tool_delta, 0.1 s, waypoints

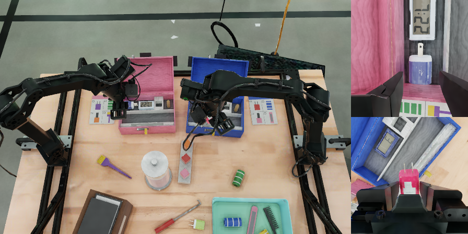R 112 899 418, 0 100 10, 50 8 -86, 32. L -200 948 505, 20 96 18, 4 17 -98, 34. Camera 1033, -1 91 42, 100 1 0

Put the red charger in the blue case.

R502420515505502558487 L499500500500499500499
